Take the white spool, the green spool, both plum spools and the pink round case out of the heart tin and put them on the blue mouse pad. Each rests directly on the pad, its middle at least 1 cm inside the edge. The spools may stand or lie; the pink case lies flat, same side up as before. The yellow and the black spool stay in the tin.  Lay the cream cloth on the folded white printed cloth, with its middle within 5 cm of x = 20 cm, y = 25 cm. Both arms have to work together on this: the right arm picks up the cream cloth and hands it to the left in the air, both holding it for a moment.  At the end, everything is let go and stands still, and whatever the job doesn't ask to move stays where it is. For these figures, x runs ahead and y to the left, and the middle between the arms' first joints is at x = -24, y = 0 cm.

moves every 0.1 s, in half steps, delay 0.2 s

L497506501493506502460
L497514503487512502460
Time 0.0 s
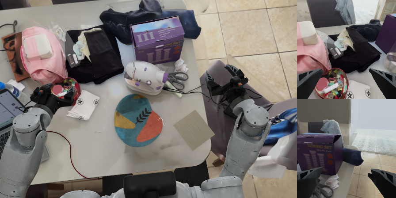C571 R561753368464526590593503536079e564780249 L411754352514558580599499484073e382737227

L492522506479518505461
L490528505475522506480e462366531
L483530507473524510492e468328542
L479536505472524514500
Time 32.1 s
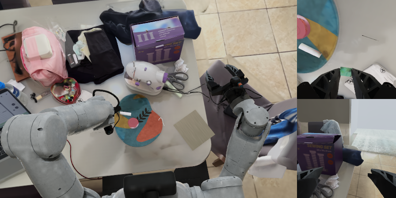C571 R561753368464526590593503536079e564780249 L452790329489597523410500457016e435658285

L560516462498486499500
L546530472498488499500
L527540482500490500500
L519540488500492500500
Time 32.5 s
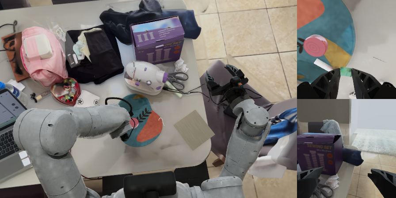C571 R561753368464526590593503536079e564780249 L461793323487597521414500448016e439660288

L515532493498492499500
L512526496500494500500e501526522
L507516498
L505514498501498498500
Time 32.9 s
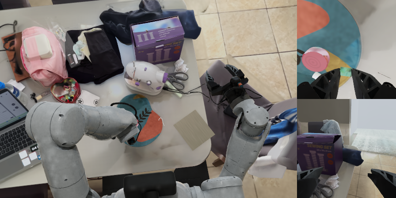C571 R561753368464526590593503536079e564780249 L464800321486597520418500443016e441665293

L502514501
L499516502
L499516502500498500500
L497516501
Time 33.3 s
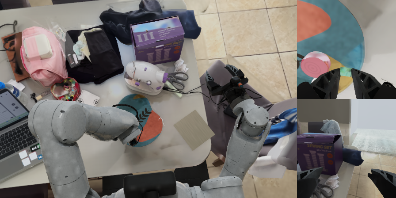C571 R561753368464526590593503536079e564780249 L465803320486597520418500443016e441668295

L497514501
L497508501500498500514
L497502503500498500512
L499500504500498500508
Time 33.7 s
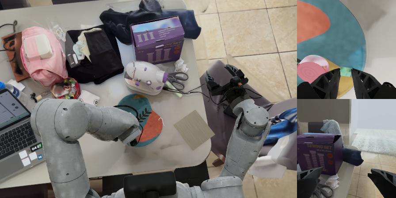C571 R561753368464526590593503536079e564780249 L465805320486597520419500442020e442670296

hold
hold
hold
hold
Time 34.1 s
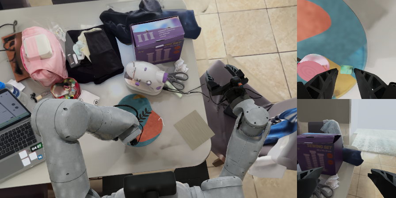C571 R561753368464526590593503536079e564780249 L465805321486597520419500441027e441668295

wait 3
L498478499500496500500
L498456499498492499500
L489428513498484495500
L476416526496476492500
L460440541498478495500
L449470550499484496500
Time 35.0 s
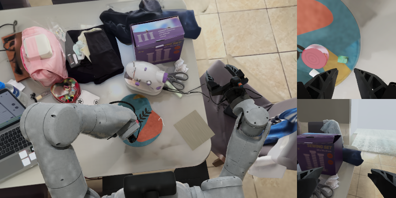C571 R561753368464526590593503536079e564780249 L462794321486598514426499432027e436664291

L441488547497484497500
L439492547497484497500
L440496549499484497500
L440498545499484497500
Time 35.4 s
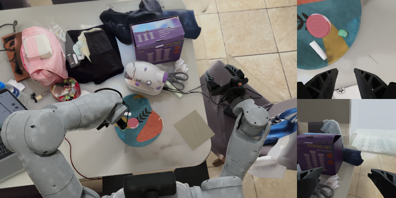C571 R561753368464526590593503536079e564780249 L452789330488599510434500424027e428662287

L440498545499486496500
L440498545498486495500
L440500545497484497500
L439500547499484497500
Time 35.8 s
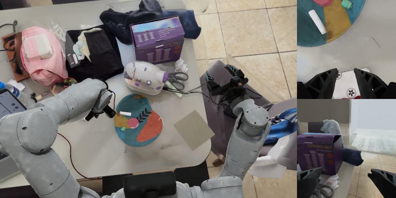C571 R561753368464526590593503536079e564780249 L440789339490599507442500418027e423665287

L440500545499486497500
L440500545499486496500
L442500545498484495500
L440498545498484495500
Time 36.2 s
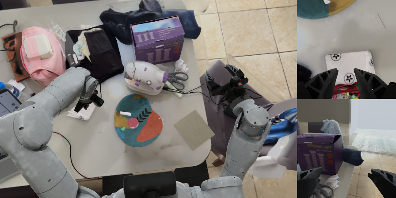C571 R561753368464526590593503536079e564780249 L427789349493600504452500412027e418670289

L442498545499484496500
L440500545499484497500
L439500547499486497500
L442500545499486496500
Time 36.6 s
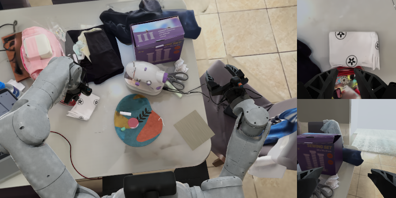C571 R561753368464526590593503536079e564780249 L415788358496600501462499407027e415677292

L465500528501490498500
L472504524501492498500
L472504526499492496500
L469504529501492496500
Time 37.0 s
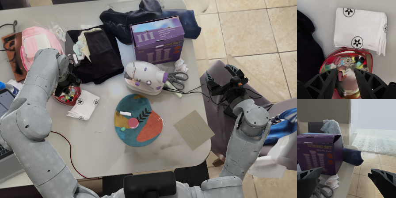C571 R561753368464526590593503536079e564780249 L407789363497600500468499405027e414683295

L475504523501492498500
L481504519501494498500
L489502513
L495506509
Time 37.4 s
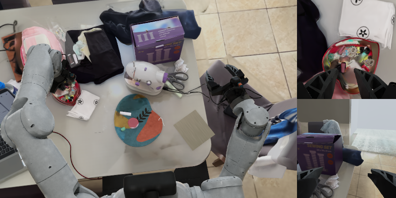C571 R561753368464526590593503536079e564780249 L401790367499600500473500404027e414688297

L497512508
L498514506498498499500
L500514506
L501512509
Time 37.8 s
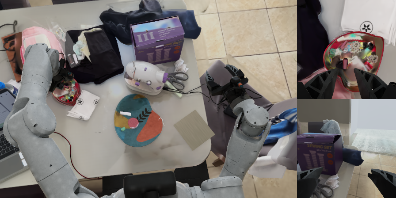C571 R561753368464526590593503536079e564780249 L400792368499600500475499403027e414692298

L501510504
L503504503
L505500504
L505498504
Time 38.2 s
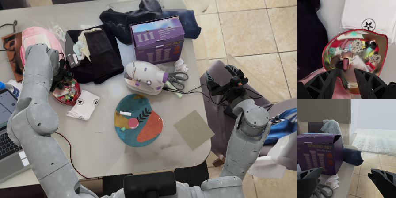C571 R561753368464526590593503536079e564780249 L399793369499600499475499403027e414694299

L506500502
L506500502
L504498501
hold
hold
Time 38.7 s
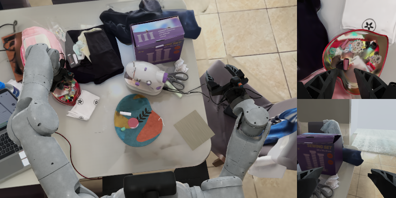C571 R561753368464526590593503536079e564780249 L399793369499600499475499403027e414694299

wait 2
L499506502
L500512500
L501512498
L501512498
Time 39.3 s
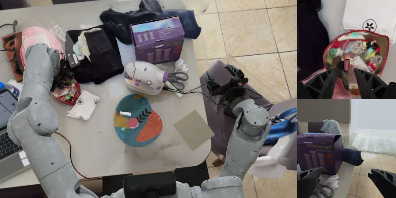C571 R561753368464526590593503536079e564780249 L400794369500600500475500403027e414695299

L498516499
L498514499
L499512497
L500514500
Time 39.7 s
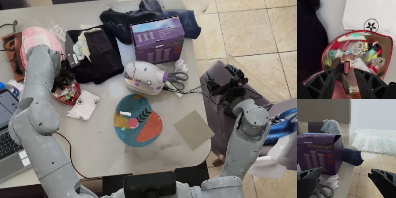C571 R561753368464526590593503536079e564780249 L400796369500600500475500403027e415696299

L501512498
L501512498
L498514499
L498512499
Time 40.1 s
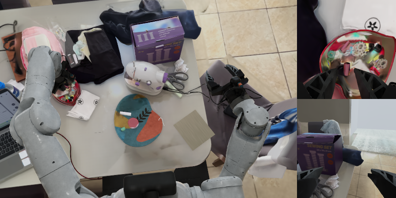C571 R561753368464526590593503536079e564780249 L400798369500600500475500403027e415697300

L498512499
L500514500
L501512498
L501506498500500500480
